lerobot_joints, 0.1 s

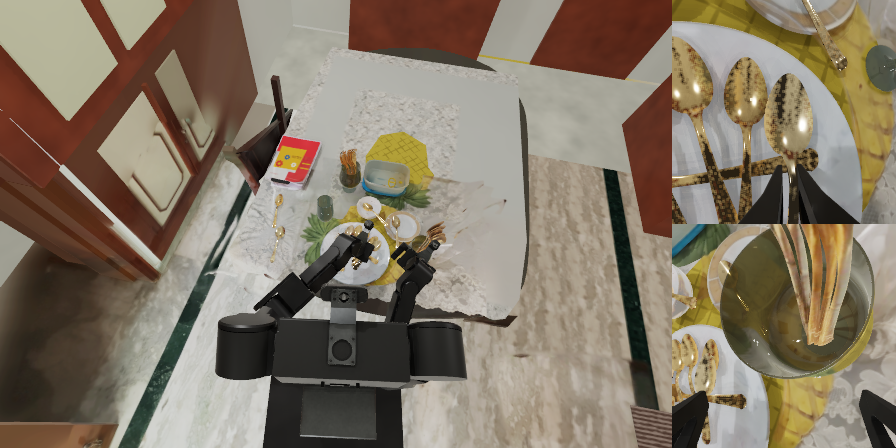R joints -2 -10 -11 -119 0 -24 81, 373 -239 119, 60 -3 -80, -52 -78 -36, 99. L joints 26 0 -45 83 35 12 -68, 424 -101 56, 24 -50 -83, -57 -77 30, 9. Camera -132 13 1248, 49 1 -87, 4 -100 1
{"right_j1.pos": -1.9, "right_j2.pos": -10.5, "right_j3.pos": -10.8, "right_j4.pos": -118.5, "right_j5.pos": -0.1, "right_j6.pos": -24.3, "right_j7.pos": 81.1, "right_grip.pos": 99, "left_j1.pos": 25.7, "left_j2.pos": -0.5, "left_j3.pos": -45.4, "left_j4.pos": 82.7, "left_j5.pos": 34.8, "left_j6.pos": 12.2, "left_j7.pos": -67.9, "left_grip.pos": 9}

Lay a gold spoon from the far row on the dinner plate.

{"right_j1.pos": -1.9, "right_j2.pos": -10.5, "right_j3.pos": -10.8, "right_j4.pos": -118.5, "right_j5.pos": -0.1, "right_j6.pos": -24.3, "right_j7.pos": 81.1, "right_grip.pos": 99, "left_j1.pos": 25.8, "left_j2.pos": 0.8, "left_j3.pos": -46.7, "left_j4.pos": 78.8, "left_j5.pos": 34.5, "left_j6.pos": 11.0, "left_j7.pos": -65.9, "left_grip.pos": 0}
